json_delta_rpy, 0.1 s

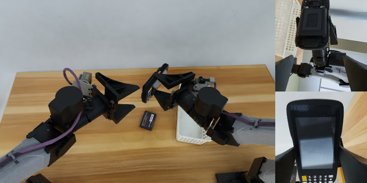R 303 -30 197, 86 48 -14, -17 2 -98, 73. L 236 59 229, 61 -78 -18, 14 -11 98, 87. Camera -52 85 725, 52 -8 -85, -8 -100 4

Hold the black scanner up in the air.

{"right": {"rotation": {"roll": -0.1, "pitch": -0.1, "yaw": -0.2}, "grip": 0.38}}
